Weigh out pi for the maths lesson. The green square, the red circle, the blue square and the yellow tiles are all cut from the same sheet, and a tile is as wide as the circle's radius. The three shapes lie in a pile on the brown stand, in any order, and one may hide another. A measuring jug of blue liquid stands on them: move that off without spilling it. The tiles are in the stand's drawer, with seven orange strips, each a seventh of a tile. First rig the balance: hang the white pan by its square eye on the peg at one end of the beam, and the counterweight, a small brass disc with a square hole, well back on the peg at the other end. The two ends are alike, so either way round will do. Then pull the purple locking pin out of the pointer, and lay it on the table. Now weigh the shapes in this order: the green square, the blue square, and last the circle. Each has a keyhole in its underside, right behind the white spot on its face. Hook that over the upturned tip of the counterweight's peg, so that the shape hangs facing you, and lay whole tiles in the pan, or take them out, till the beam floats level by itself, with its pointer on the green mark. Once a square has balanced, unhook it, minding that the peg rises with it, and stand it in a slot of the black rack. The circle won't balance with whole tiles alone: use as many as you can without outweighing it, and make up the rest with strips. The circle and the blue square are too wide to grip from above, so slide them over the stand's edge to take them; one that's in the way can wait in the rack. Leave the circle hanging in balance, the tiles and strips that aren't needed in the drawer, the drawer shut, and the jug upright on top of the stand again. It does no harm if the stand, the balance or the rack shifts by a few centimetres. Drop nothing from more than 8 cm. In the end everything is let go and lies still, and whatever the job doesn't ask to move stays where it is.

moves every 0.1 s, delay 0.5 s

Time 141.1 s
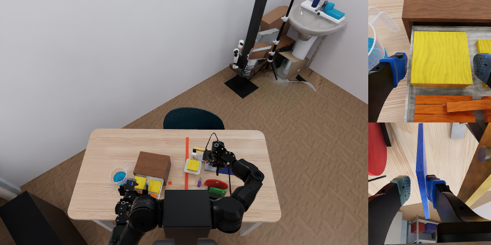C555 R547776370526596499520495598021e571723330 L438794351513556582599499484080e439740265

R500489503502500502500e504490501 L501500500500500500488
R500490503e504489501 L500501499500500500488
R502490503 L500500500500500500488
R501493503 L500500500
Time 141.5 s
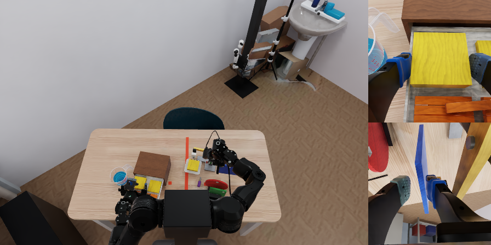C555 R547772371524597500520495598021e572721330 L438793352514556582599499484063e439740265

R501496502
R501498502
R502498502
R501498502
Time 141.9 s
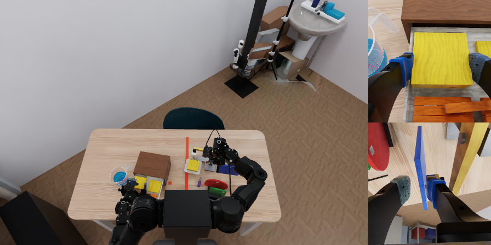C555 R546769372522598501520494598021e573719330 L438793352514556582599499484063e439740265

R501498501
R501498501
hold
hold
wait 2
